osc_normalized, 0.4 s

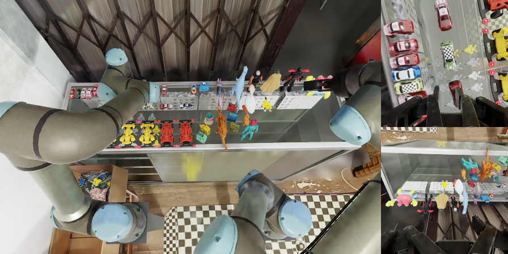R 379 -368 436, 48 0 -88, -1 100 -1, 87. L 572 317 53, 0 0 -100, -98 19 0, 33. Camera -13 55 1033, 40 -2 -92, -2 -100 1

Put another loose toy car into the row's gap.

[0.000, 0.000, 0.000, 0.000, 0.000, 0.000, -0.99, -0.102, 0.115, -0.005, 0.000, 0.002, 0.331, 0.27]
